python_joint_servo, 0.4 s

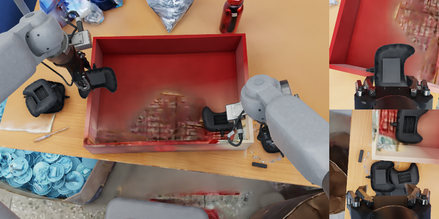R joints -87 -66 45 109 44 -22 -57, 432 -314 179, 10 -34 -93, 97 23 2, 84. L joints 100 53 -56 -88 -72 31 55, 517 245 175, 8 -18 -98, -94 -33 -1, 69. Camera 117 -37 1135, 33 4 -94, 13 -99 0
right.servo_j([-1.524, -1.149, 0.779, 1.908, 0.771, -0.391, -1.000])
right.gripper.move(0.084)
left.servo_j([1.753, 0.931, -0.981, -1.542, -1.248, 0.534, 0.962])
left.gripper.move(0.069)

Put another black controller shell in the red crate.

right.servo_j([-1.545, -1.112, 0.667, 1.962, 0.706, -0.389, -0.899])
right.gripper.move(0.085)
left.servo_j([1.808, 1.060, -1.017, -1.579, -1.481, 0.652, 0.778])
left.gripper.move(0.044)
